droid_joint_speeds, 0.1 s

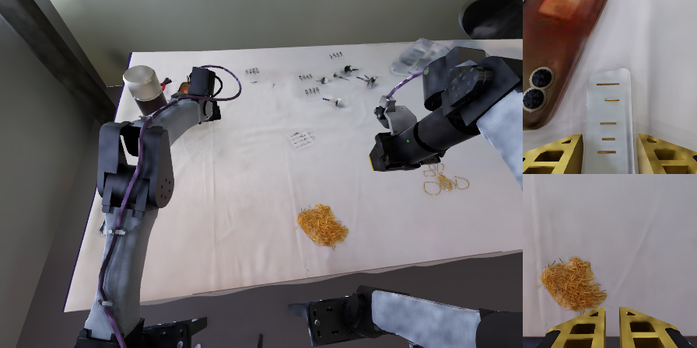R joints -16 82 79 -74 -4 -16, 276 -300 209, 24 0 -97, 0 -100 0, 5. L joints -15 152 126 -22 -15 -15, 644 99 30, 69 8 -71, 10 -99 -1, 31. Camera 57 3 584, 50 -11 -86, -12 -99 6

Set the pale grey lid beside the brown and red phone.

[0.00, 0.00, 0.00, 0.00, 0.00, 0.00, 0.96, 0.00, 0.03, -0.06, 0.09, 0.00, 0.00, 0.72]
